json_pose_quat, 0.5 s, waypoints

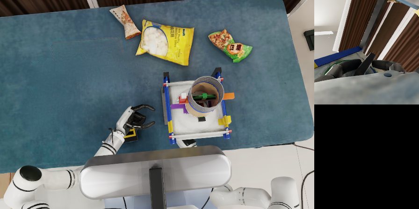R 385 -168 126, 80 -55 24, 60 70 -37, 18, tips 2 102 116, -13 120 146, -18 69 92, -34 75 80, -50 77 69. L 382 -11 131, 0 -97 24, 92 -9 -38, 49, tips 0 92 126, 16 135 147, 21 69 88, 37 74 78, 53 78 69. Camera 199 -6 1119, 22 -3 -97, -11 -99 0
{"right": {"position": [0.385, -0.168, 0.126], "rotation": [0.691, 0.065, 0.612, -0.379], "gripper": 0.018, "thumb": [0.002, 0.102, 0.116], "index": [-0.013, 0.120, 0.146], "middle": [-0.018, 0.069, 0.092], "ring": [-0.034, 0.075, 0.080], "little": [-0.050, 0.077, 0.069]}, "left": {"position": [0.382, -0.011, 0.131], "rotation": [0.434, 0.340, 0.516, -0.655], "gripper": 0.049, "thumb": [0.000, 0.092, 0.126], "index": [0.016, 0.135, 0.147], "middle": [0.021, 0.069, 0.088], "ring": [0.037, 0.074, 0.078], "little": [0.053, 0.078, 0.069]}}

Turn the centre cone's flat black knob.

{"right": {"position": [0.384, -0.168, 0.126], "rotation": [0.694, 0.061, 0.610, -0.378], "gripper": 0.060, "thumb": [0.000, 0.093, 0.127], "index": [-0.012, 0.138, 0.148]}, "left": {"rotation": [0.434, 0.341, 0.516, -0.655], "gripper": 0.055, "index": [0.016, 0.134, 0.147], "middle": [0.020, 0.069, 0.088]}}
